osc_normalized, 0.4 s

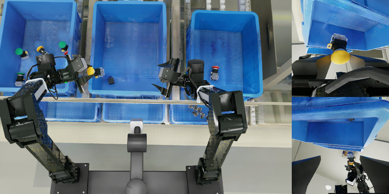R 415 -78 -54, 37 83 -41, -92 28 -27, 83. L 421 200 -25, 43 -75 -51, 90 41 16, 38. Camera -7 -29 851, 33 0 -94, 0 -100 0

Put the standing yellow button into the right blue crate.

[-0.041, 0.298, 0.023, 0.032, -0.118, 0.221, -1.00, -0.059, -0.332, -0.037, -0.012, -0.149, -0.339, 1.00]
